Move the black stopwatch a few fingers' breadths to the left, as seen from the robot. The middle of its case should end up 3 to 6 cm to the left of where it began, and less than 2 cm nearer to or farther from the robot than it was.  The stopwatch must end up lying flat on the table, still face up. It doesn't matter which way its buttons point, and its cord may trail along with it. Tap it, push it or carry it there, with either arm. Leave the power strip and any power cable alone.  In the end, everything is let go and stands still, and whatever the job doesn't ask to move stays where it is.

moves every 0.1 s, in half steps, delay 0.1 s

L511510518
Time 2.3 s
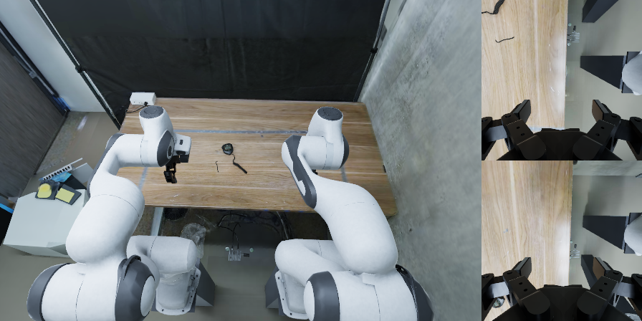C557 R564721378500600500496500400085e557636260 L437723381500600497497497400085e432635267

L524522534
L545542565
L558554581
L567560597502500501500
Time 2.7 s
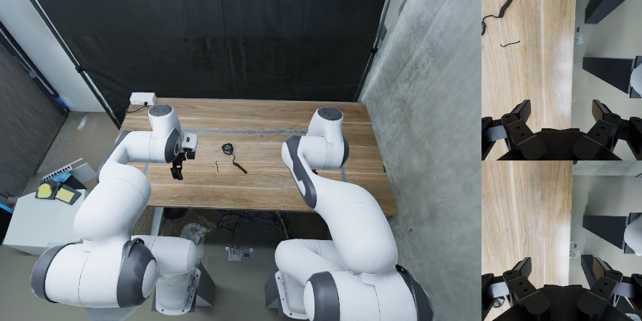C557 R564721378500600500496500400085e557636260 L443729390500600497497497400085e433632277

L569562601
L572562603
L569564604
L569564604501500498500
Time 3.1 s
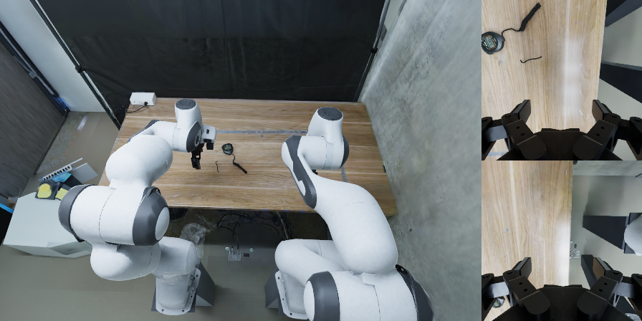C557 R564721378500600500496500400085e557636260 L457742410500600498497498400085e436629305

L568562602
L569562601
L569564604
L571564605
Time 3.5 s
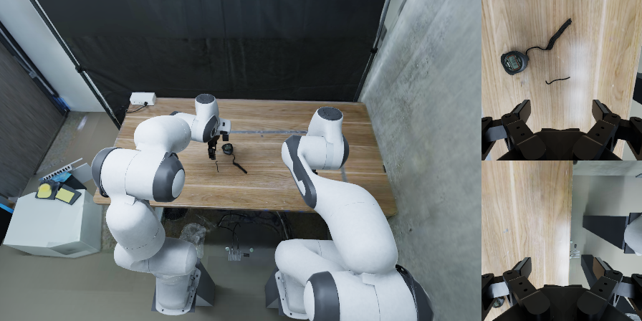C557 R564721378500600500496500400085e557636260 L472756430500600498497498400085e441635332

L569564604
L563556593502500501500
L555550581
L537536561
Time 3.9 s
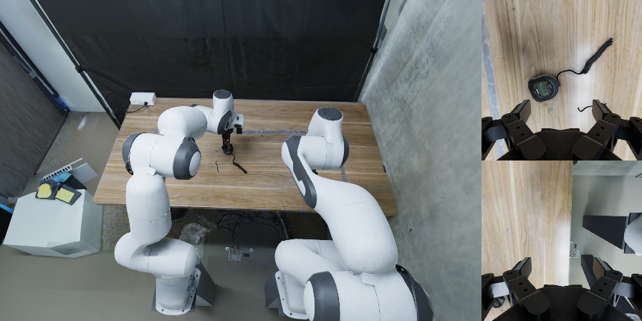C557 R564721378500600500496500400085e557636260 L487770452500600499497499400085e448650354

L529528549
L517516530
L511510518502500501500
L503504505
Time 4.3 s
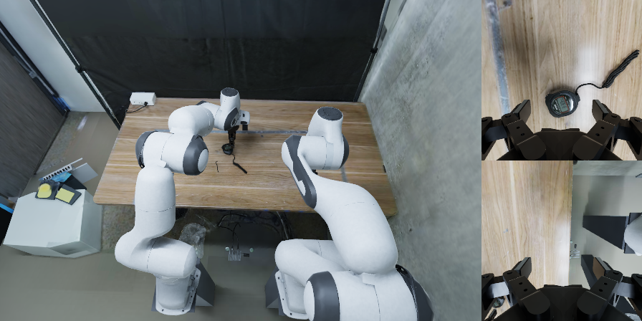C557 R564721378500600500496500400085e557636260 L491774458500600499497499400085e451657360

hold
hold
hold
L513518498500500500460
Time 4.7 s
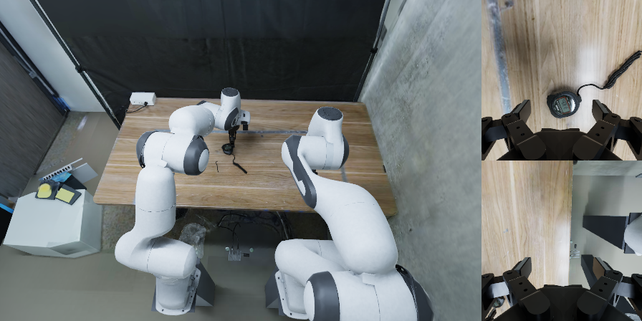C557 R564721378500600500496500400085e557636260 L491774459500600500497500400085e452658361

L525534492500500500460
L531554492500500500460
L526558494502500501462
L508548499502500501471
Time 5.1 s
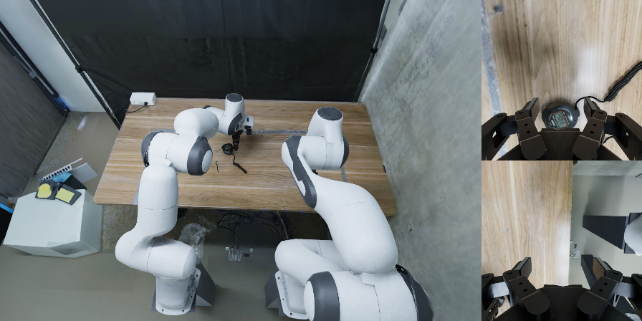C557 R564721378500600500496500400085e557636260 L496782457500600500497500400058e453661363

L499538502500500500481
L483524504500500500490
L478518505
L469508502
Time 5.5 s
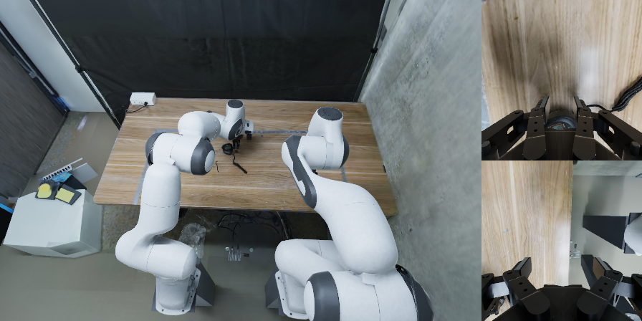C557 R564721378500600500496500400085e557636260 L495790457499600500497500400034e454664365

L465502501
L463498500
L469498500
L477500499
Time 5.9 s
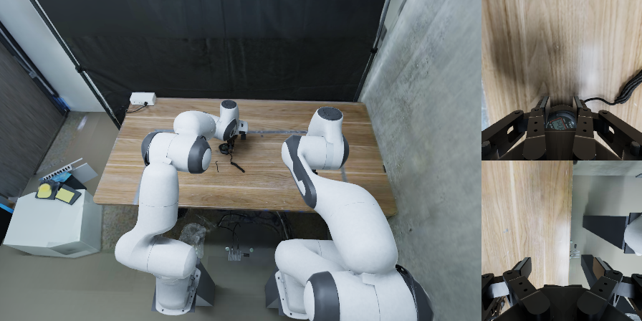C557 R564721378500600500496500400085e557636260 L488790458499600500497500400034e452664365

L490500499
L490498499
L488498498
L483498499
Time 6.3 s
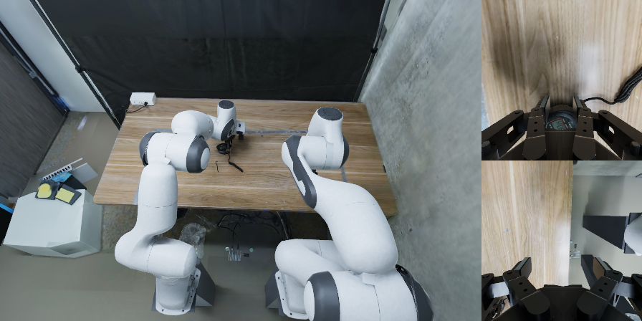C557 R564721378500600500496500400085e557636260 L485791458499600500497500400034e451663365

L484498500
L487498500
L491498498
L494500498
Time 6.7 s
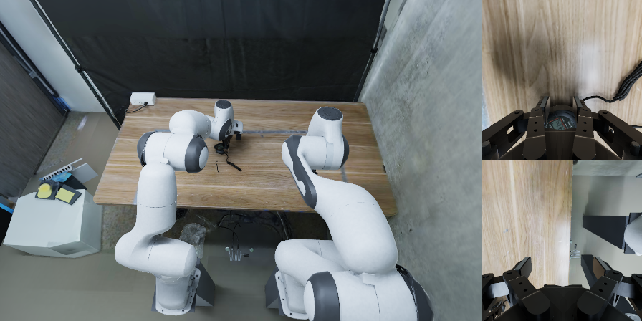C557 R564721378500600500496500400085e557636260 L482790458499600500497500400034e449663365

hold
hold
hold
L511492499
L520484498
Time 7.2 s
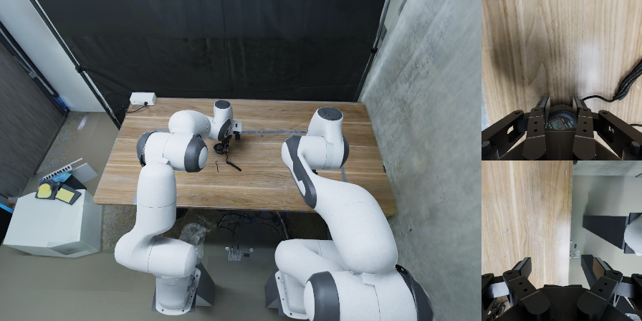C557 R564721378500600500496500400085e557636260 L482790458499600500497500400034e449662365

L520452498500500500540
L513424498498500499540
L503400500498500499540
L500396497498500499539
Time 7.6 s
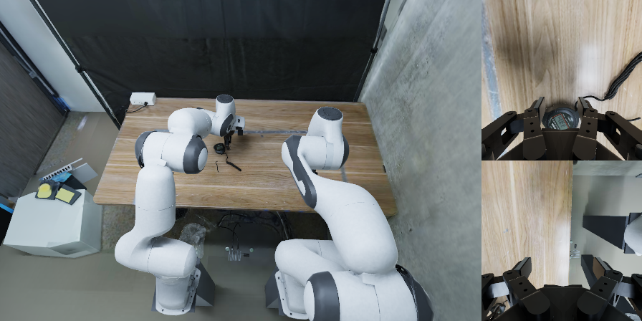C557 R564721378500600500496500400085e557636260 L485779458500600501496501400051e450658361

L500444497500500500530
L501486496499500502521
L500516497497500500513
L502508501
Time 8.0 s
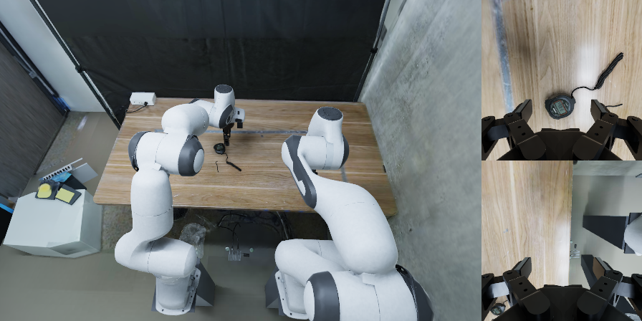C557 R564721378500600500496500400085e557636260 L485769457500600500496500400083e448653357

L500494503
L500496500
hold
hold
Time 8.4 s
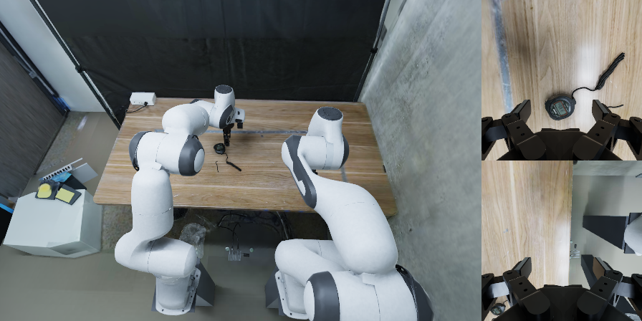C557 R564721378500600500496500400085e557636260 L485769458500600500497500400085e448653357

hold
hold
hold
hold
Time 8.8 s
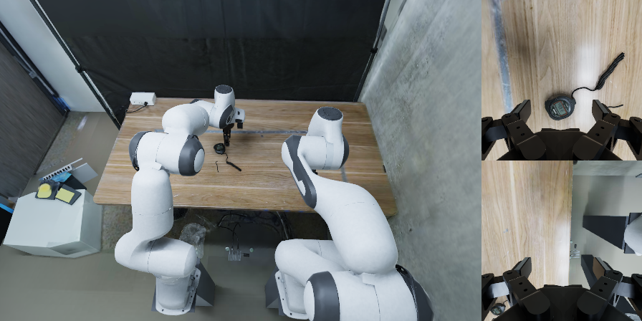C557 R564721378500600500496500400085e557636260 L485769457500600500497500400085e448653357

hold
hold
hold
hold
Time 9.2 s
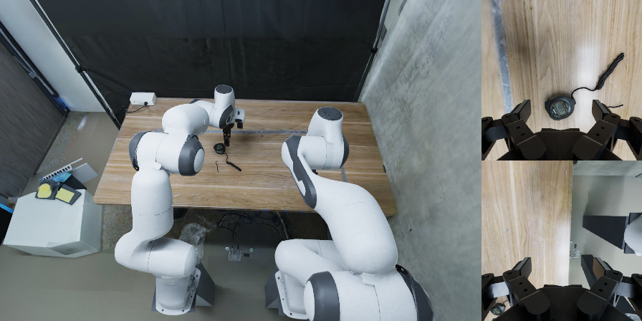C557 R564721378500600500496500400085e557636260 L485769457500600500496499400085e448653357

hold
hold
hold
hold
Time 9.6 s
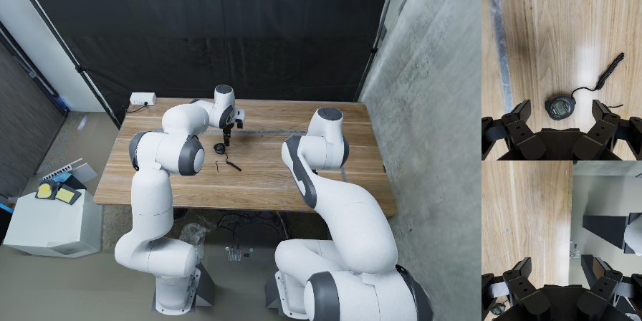C557 R564721378500600500496500400085e557636260 L485769457500600499496499400085e448653357

done
